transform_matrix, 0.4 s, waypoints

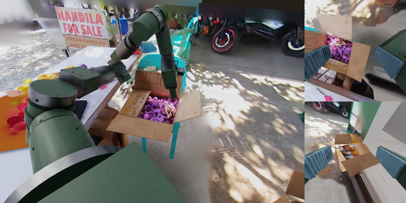R 474 -410 -74, 94 -2 -35, 9 -95 30, 86. L 496 389 151, 29 -2 -96, -64 -75 -18, 86. Base. Head 52 40. Camera 114 47 496, 48 60 -64, 78 -62 0
right matrix: 0.339 0.095 0.936 0.474 0.316 -0.948 -0.018 -0.410 0.886 0.302 -0.351 -0.074; gripper: 0.086
left matrix: 0.708 -0.642 0.292 0.496 -0.666 -0.746 -0.025 0.389 0.234 -0.177 -0.956 0.151; gripper: 0.086
base: 0.000 0.000 0.000
head: 0.906 0.698

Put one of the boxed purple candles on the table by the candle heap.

right matrix: 0.337 0.094 0.937 0.474 0.314 -0.949 -0.018 -0.410 0.887 0.300 -0.350 -0.074
left matrix: 0.714 -0.651 0.257 0.515 -0.668 -0.744 -0.027 0.419 0.208 -0.153 -0.966 0.148
base: 0.000 0.000 -0.002
head: 0.904 0.698
